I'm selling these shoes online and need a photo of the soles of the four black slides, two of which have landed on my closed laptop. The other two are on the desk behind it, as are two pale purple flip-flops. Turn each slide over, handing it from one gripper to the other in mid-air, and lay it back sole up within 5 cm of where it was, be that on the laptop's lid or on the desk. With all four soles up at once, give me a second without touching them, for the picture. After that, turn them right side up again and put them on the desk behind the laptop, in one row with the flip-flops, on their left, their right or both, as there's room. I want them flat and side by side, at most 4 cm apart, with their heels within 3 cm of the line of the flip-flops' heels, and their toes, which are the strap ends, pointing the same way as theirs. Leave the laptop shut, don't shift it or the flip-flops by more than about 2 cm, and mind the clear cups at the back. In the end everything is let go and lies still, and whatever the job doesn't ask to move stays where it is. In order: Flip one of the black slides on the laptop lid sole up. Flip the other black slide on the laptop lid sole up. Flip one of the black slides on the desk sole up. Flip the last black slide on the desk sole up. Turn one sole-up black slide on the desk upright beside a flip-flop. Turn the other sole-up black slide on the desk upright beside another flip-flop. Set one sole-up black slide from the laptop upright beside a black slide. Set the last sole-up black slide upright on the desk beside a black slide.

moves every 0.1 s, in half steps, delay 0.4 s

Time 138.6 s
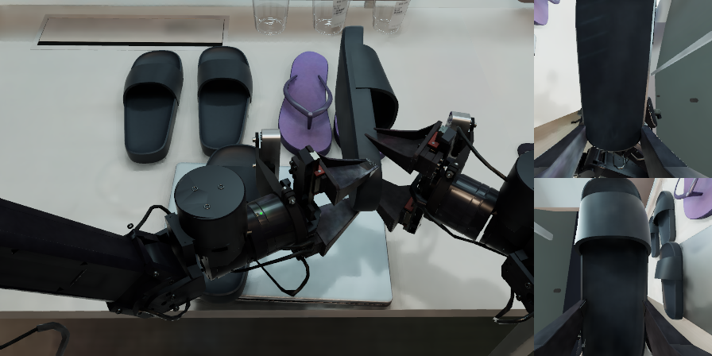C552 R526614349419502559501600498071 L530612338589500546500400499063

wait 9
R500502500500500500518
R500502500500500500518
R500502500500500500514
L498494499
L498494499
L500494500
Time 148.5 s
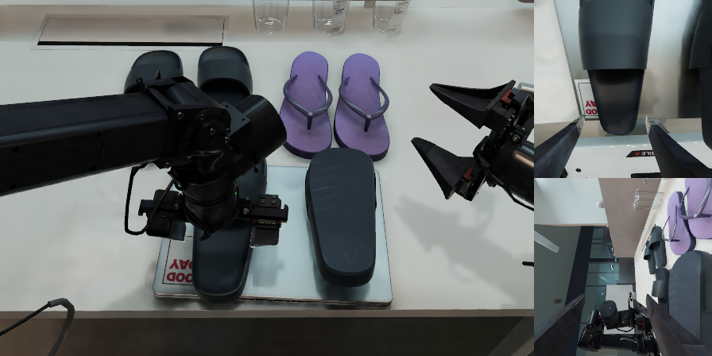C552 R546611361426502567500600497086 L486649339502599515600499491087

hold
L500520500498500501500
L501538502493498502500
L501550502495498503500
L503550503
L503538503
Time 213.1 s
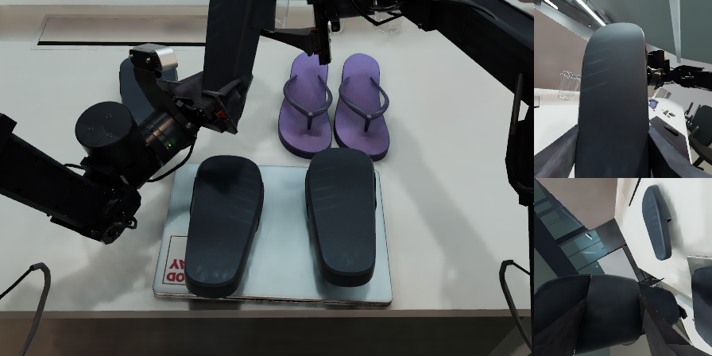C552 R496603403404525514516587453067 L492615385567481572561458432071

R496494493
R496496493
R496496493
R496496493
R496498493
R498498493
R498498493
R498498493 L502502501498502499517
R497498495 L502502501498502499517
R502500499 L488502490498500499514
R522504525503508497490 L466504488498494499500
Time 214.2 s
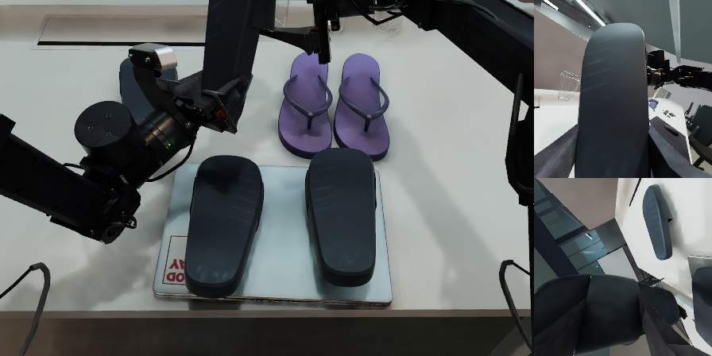C552 R496602403404525514516587453067 L492614385567481572561458432071

R535506539512510493490 L448504477498494499500
R537506544523508492490 L438504468
R533508547533506486490 L454504479493490504500
R528504547540506484490 L473506492487486509500
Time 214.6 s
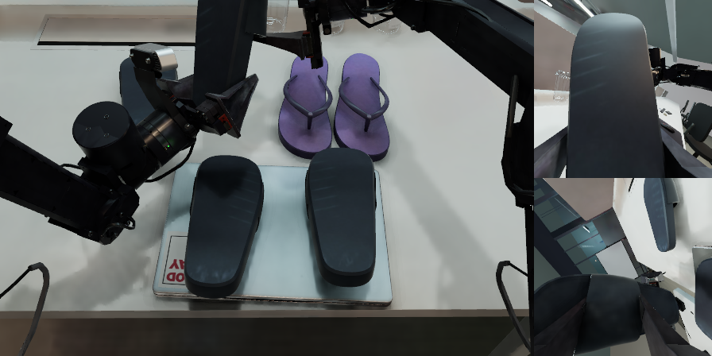C552 R493601399403522507517587453067 L492614382569480569558459430087

R522500548544504483490 L482514503477480516500
R516498548545504481490 L481526507471476523500
R509508548545506481490 L482528505468474526500
R505516547543506479490 L479528507468474526500
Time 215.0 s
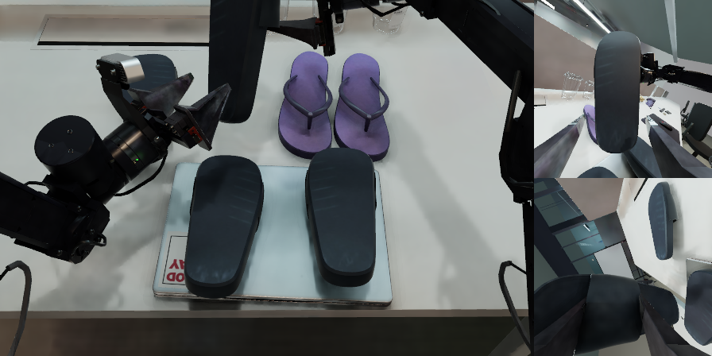C552 R497600403403524509520592465067 L484612376568481571560459431087

R500526544543504479490 L478528504468472526500
R499536539543502479490 L478530504468472526500
R502542538543502479490 L479528502468472526500
R504542537545502480490 L477526502470474527500
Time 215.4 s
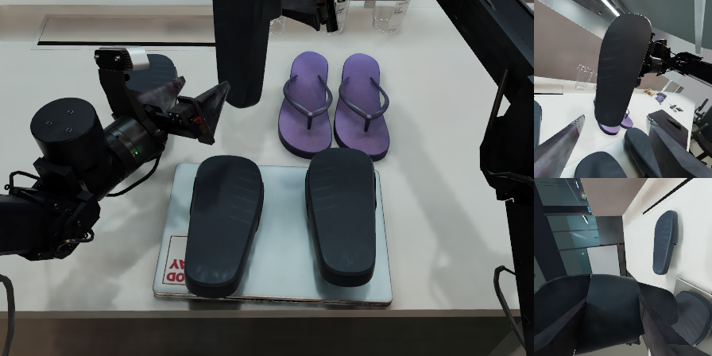C552 R497597407404527512526596489067 L483612376563496578569458442087

R507540535546500478490 L475524499470474527500
R507538535546500478490 L473522499469474529500
R508542531544500477490 L474522497474476526500
R508542531546500478490 L474522497478478521500
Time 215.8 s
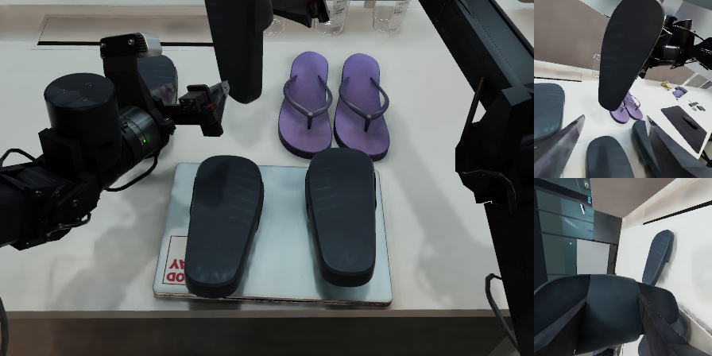C552 R494601411407532515535592518067 L481613375550520584583460461087

R507540533546498478490 L478520498486484513500
R510530532550498479490 L483516501492490508500
R512530530548496478490 L486514504496492505500
R512538532546498476490 L486510504496494505500
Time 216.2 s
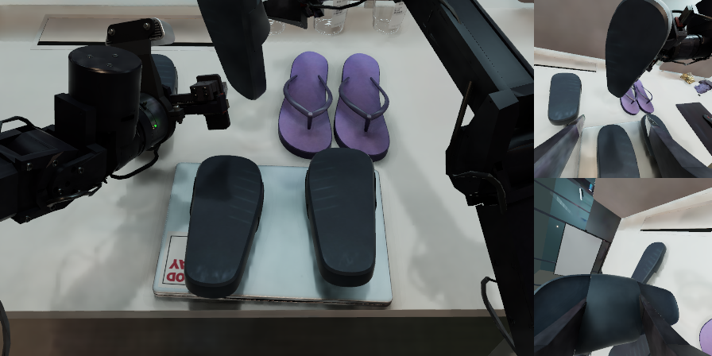C552 R492607412409538517541581542067 L479614374536539585591467476087

R512532530546496478490 L486508504496494505500
R512540532546496476490 L488508505497494503500
R512536532546494476490 L491508504499494504500
R512534532546494476490 L493504502
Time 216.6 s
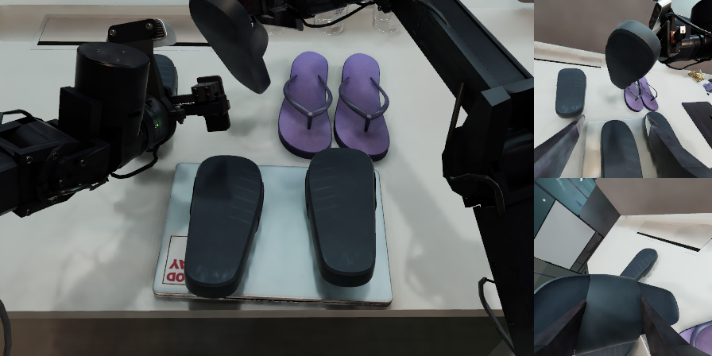C552 R490612413411542520544563564067 L478615374533543584593469479087

R512538530544494475490 L496502501
R512542530544494475490
R514542531544494475490
R514534531544492475490
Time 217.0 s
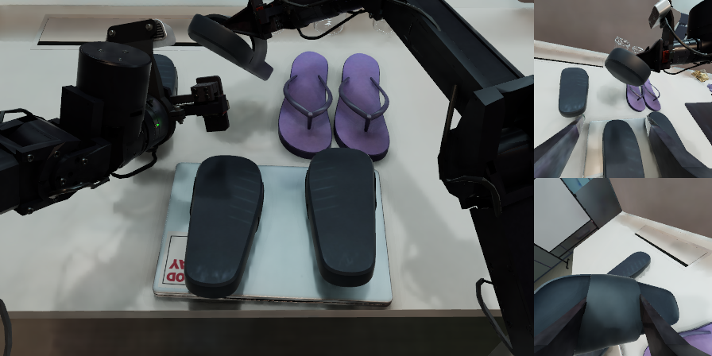C552 R488617414414546522542540581067 L477616374530544584594470482087

R516530532544492475490
R514532531544490475490
R514540531543490473490
R517542530543490473490
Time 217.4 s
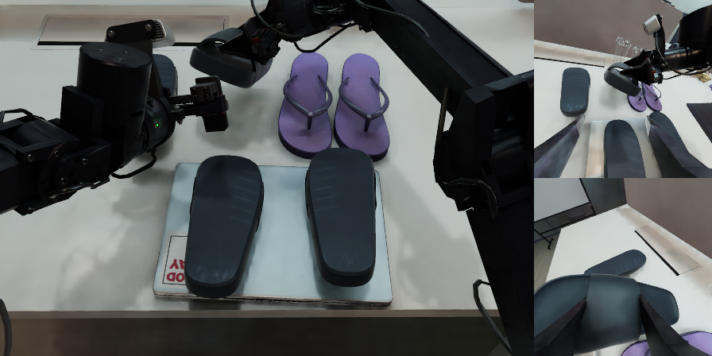C552 R487624414417550524536516592067 L477616374530544584594471482087

R517544530541490472490
R518542530541490472490
R518538530538492475490
R518540530531494478490
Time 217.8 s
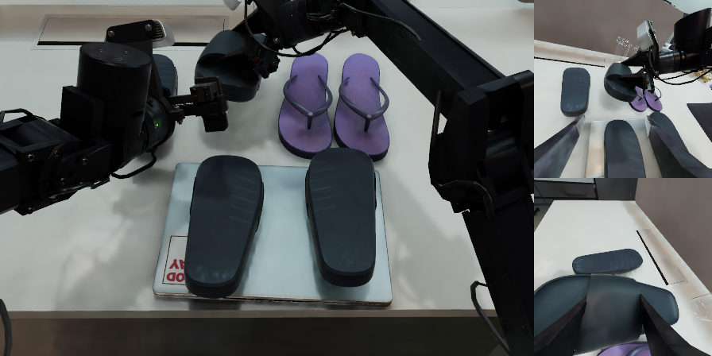C552 R486627415419553525526493596067 L477616374530545585594471482087

R520558531521500485490
R521568529513506491490
R523570529508510492490
R522536531510510494490
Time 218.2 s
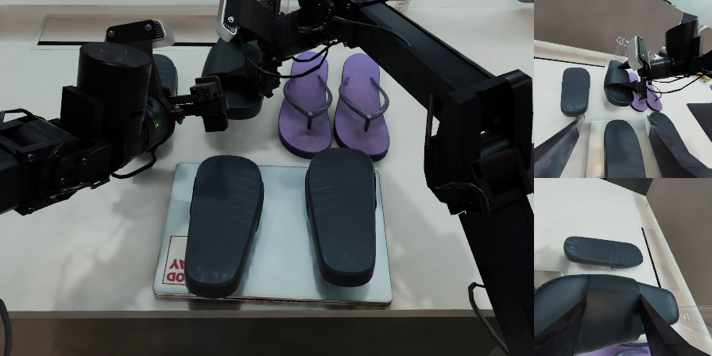C552 R485634415423558527510470595067 L477616374530545585594471482087

R520526533512510495490
R520534531510510494490
R523538529508510494490
R523532529508510494490
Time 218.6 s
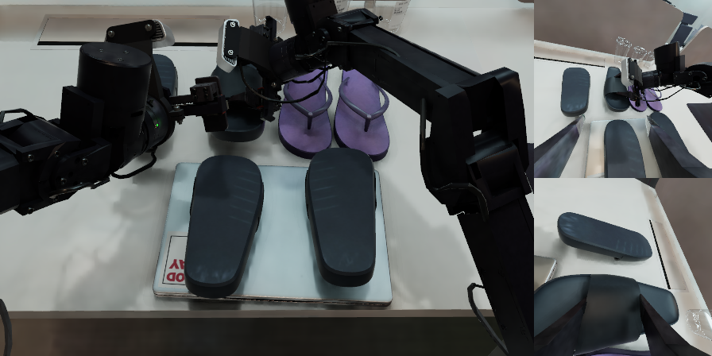C552 R485645414424559526506466594067 L477616374530545585594471482087

R523524529506510493490
R523516529506510493490
R523512527506510493490
R523508527508510494490
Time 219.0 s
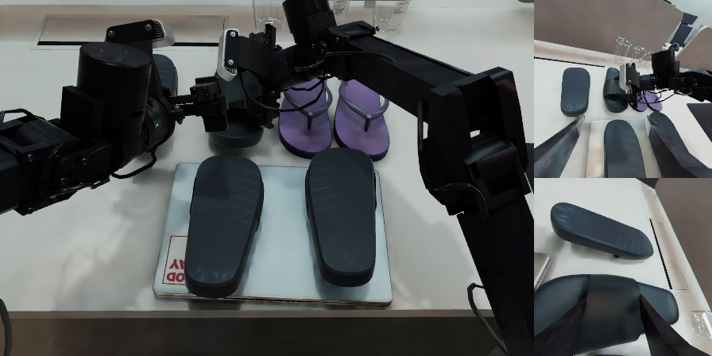C552 R485649415424558527506465593067 L477616374530545585594471482087

R523508527508510494490
R517506521505508495490
R511506513
R507510506
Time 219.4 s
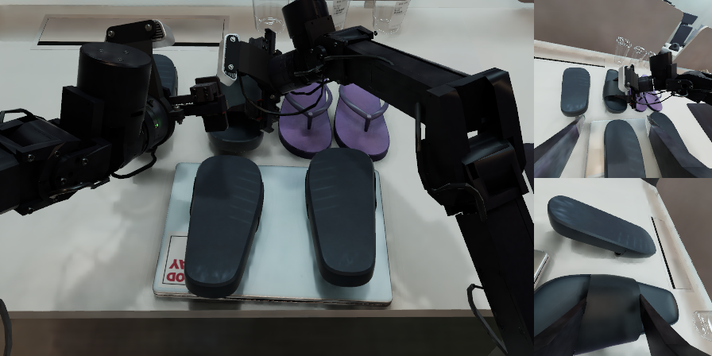C552 R485651415424559528507465593067 L477616374529545585594471482087

R499512502
R498512501
R500514500
R501516498
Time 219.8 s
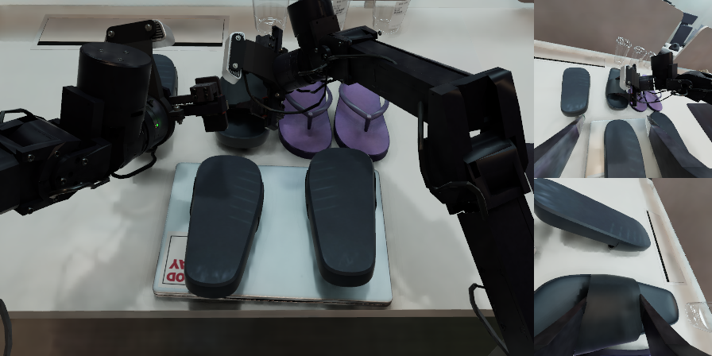C552 R488652418426560532509462592067 L477616374529545585594471482087

R500514500
R498510499
R501508498498500499521
R501508498498500499521
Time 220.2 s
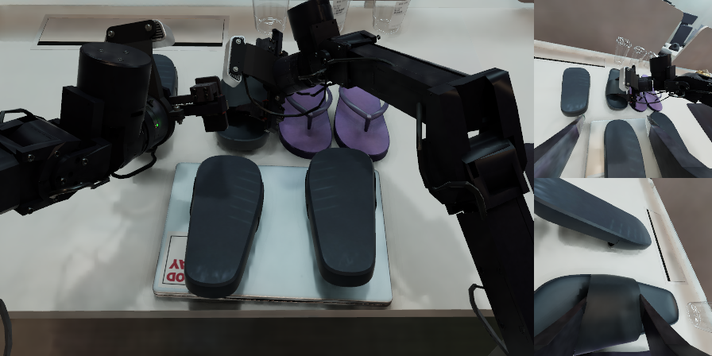C552 R488654418426560532509462592067 L477616374529545585594471482087

R501508498498500499517
R502514494
R502514492
R502512494
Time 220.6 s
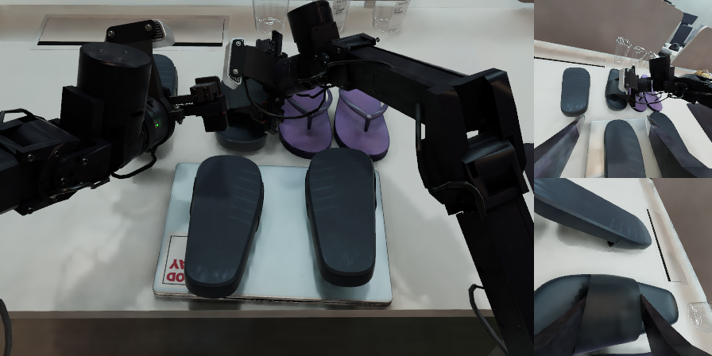C552 R487654419426559533510460591076 L477616374529545585594471482087

R502512494
R502510494
R501508496
R501508496
R501506498
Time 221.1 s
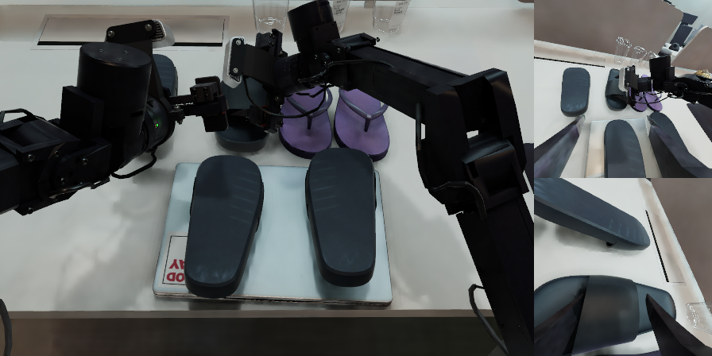C552 R487654419426558533510460591086 L477616374529545585594471482087

R501504498
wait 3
R509492496 L500502500
R519482493498504499500
R529460485 L492512512495498503500
R533440480 L483522522490494506500
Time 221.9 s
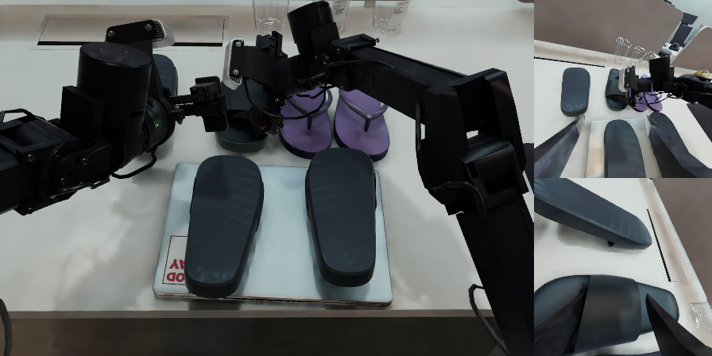C552 R488655418426559533509461592086 L477616374529545585594471482087

R532422476510500501500 L472528532487492509500
R527408477518496501500 L469528535487492511500
R525410478522496502500 L467528536487492511500
R521416471525494501500 L464532540486492513500
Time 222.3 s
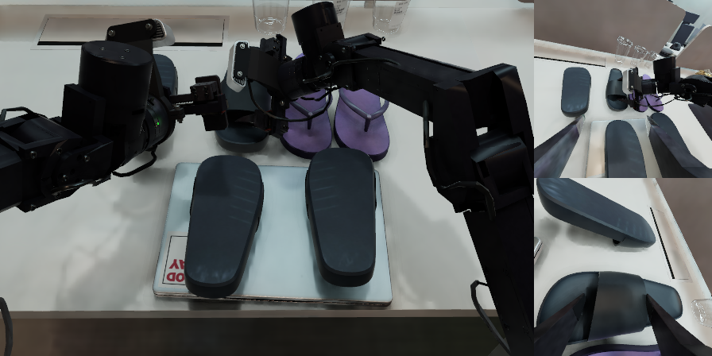C552 R490654414427561530509465593086 L476618376528546584595472484087

R518420468527492501500 L458534546486492513500
R517416469531492500500 L455536550486494513500
R509436484524494503500 L473524530492498508500
R507436481524494503500 L477528529492498508500
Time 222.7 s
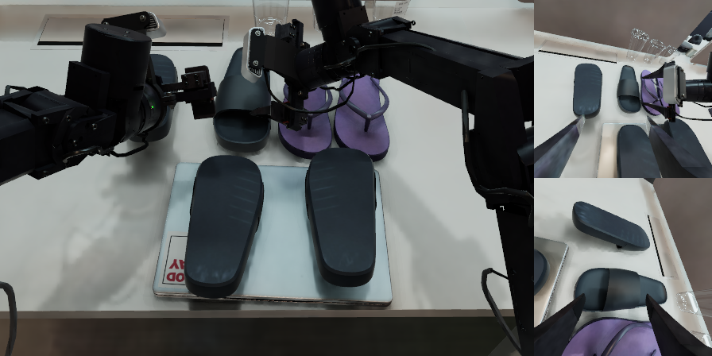C552 R496642408427561532507460591086 L469623383519555582597477493087

R511434470527494501500 L473536538489496509500
R513418462531492500500 L462546547487492511500
R510412463535492502500 L470546533486492513500
R513418462533492501500 L481542524486492513500
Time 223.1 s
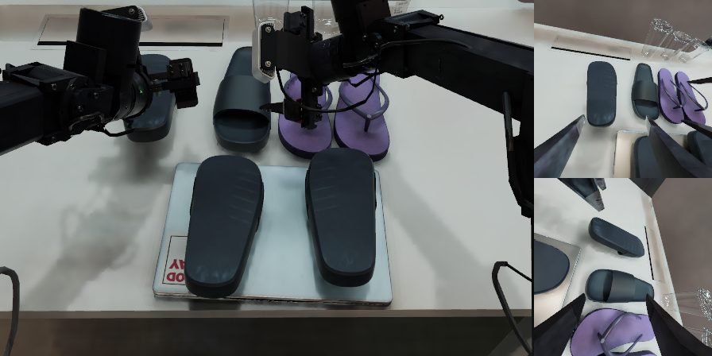C552 R499632401426558535502450587086 L462629391511561578598483500087

R513422462531492500500 L486540519486492513500
R513420460531492500500 L490534514488492511500
R513424460529492500500 L492524506491492510500
R512430464527494501500 L495518503492494508500
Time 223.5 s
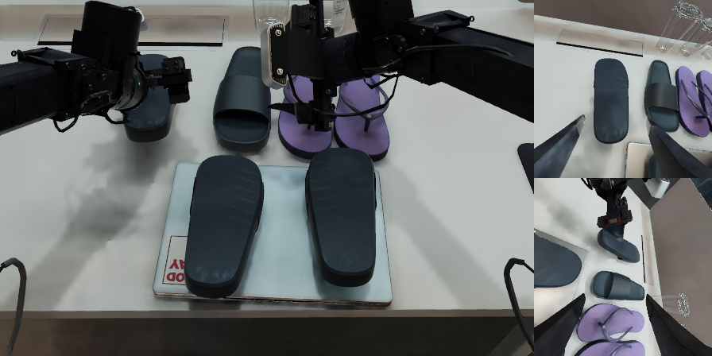C552 R501622392425554538496439579086 L456637399503568573599489507087

R509448476520496502500 L498512499495496505500
R507456483520496502500 L499508498
R506458485521496500500 L499504498
R506456485521496500500
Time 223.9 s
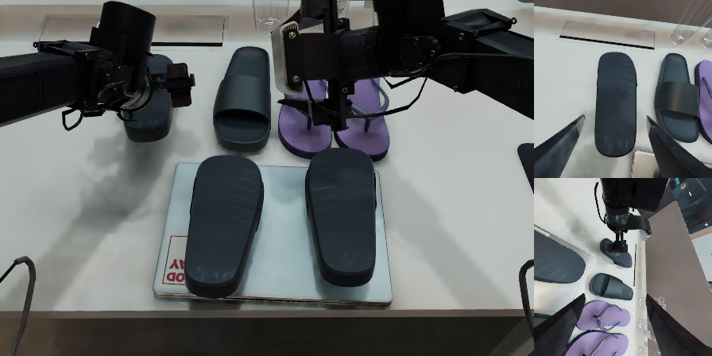C552 R503612384423549541492429570086 L454642402495572569599496511087

R505460489520496502500
R507468491516496502500
R504470495514498502500
R503466497516496502500
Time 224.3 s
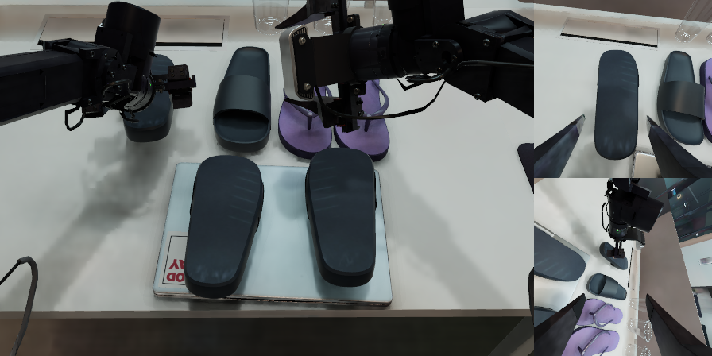C552 R505605379422546543488422562086 L454643402493573568599498512087

R504466495518496503500
R504468495518496503500
R503466497518496503500
R500470500513498504500
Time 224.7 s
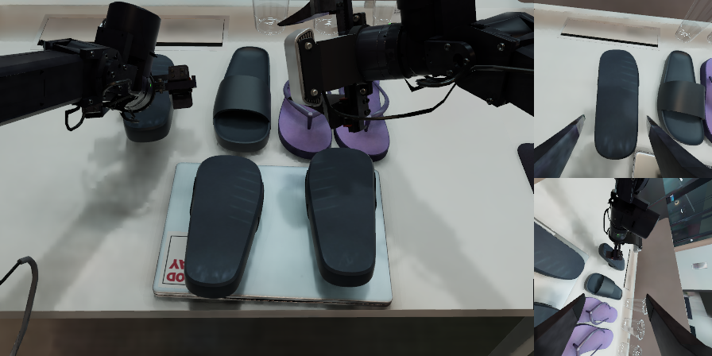C552 R506602376421544543486419557086 L454644402493574567599498513087

R499474502509498505500
R499478504509500505500
R499478504509500505500
R501478504509500505500
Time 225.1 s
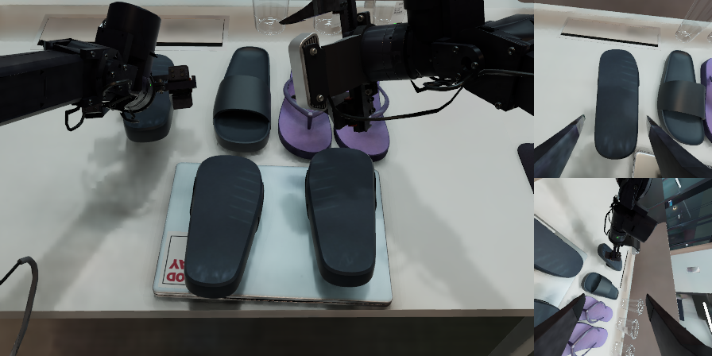C552 R506601375421543544484416552086 L454644402493574567599498513087

R501476504509500505500
R501482504505500504500
R499490502
R500492500
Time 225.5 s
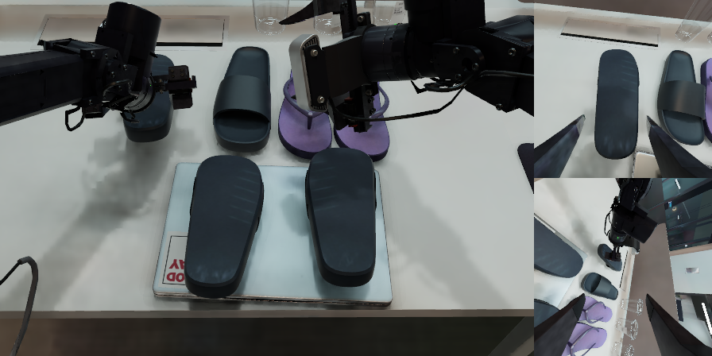C552 R506601375421542544484416552086 L454644402493574567599498513087

R499494502
R500496500
hold
hold
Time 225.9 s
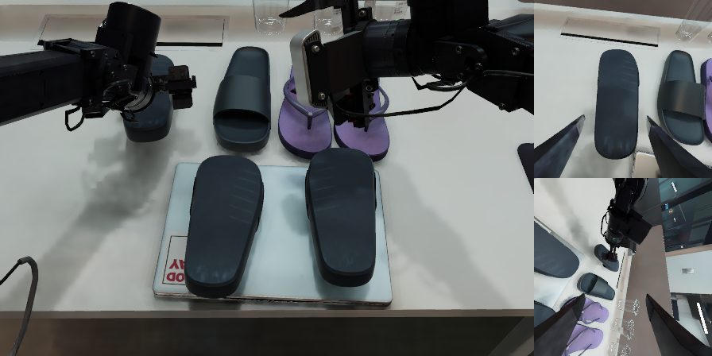C552 R506598375420540545485414549086 L454644402493574567599498513087

hold
L501518504
L502536509499502498500
L503552513
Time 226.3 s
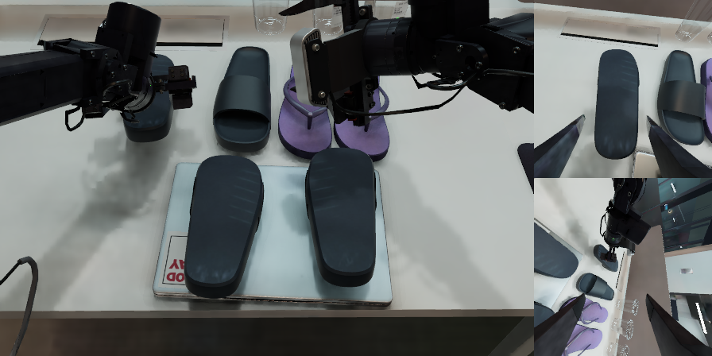C552 R506598375420539545485414549086 L454644402493574567599498513087

L502556515
L500544515
L501528511
L504512509
L502506507
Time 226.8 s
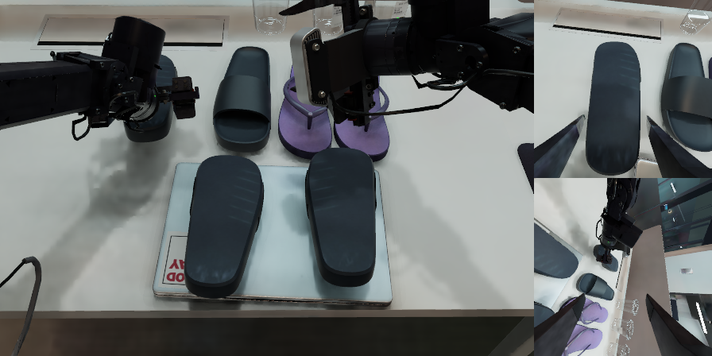C552 R506598375420539545485414549086 L454650403493575566599498512087

L501504504500502500460
L501500502500502500460
L501500502501502498460
L501500502501502498460
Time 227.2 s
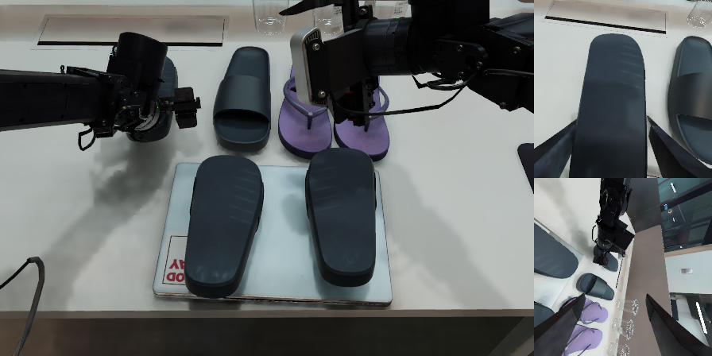C552 R506598375420539545485414549086 L454656404493574566599497513087

L501500502501502498460
L502500501501502498460
R500500500509496498500 L502478501
R500500500519494497500 L502458501
